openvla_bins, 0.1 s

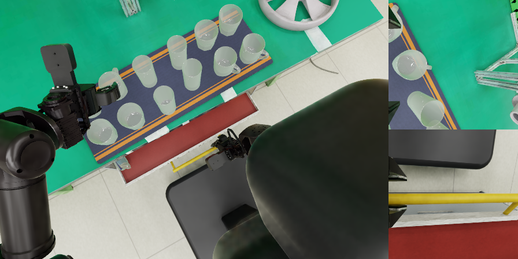R 95 84 1065, -39 12 91, -47 -88 -8, 31. L -261 -114 667, -6 -49 87, 100 -9 2, 96. Camera 828, 0 -20 -98

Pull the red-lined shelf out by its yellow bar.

134 137 126 126 130 128 73 134 124 130 128 128 128 220
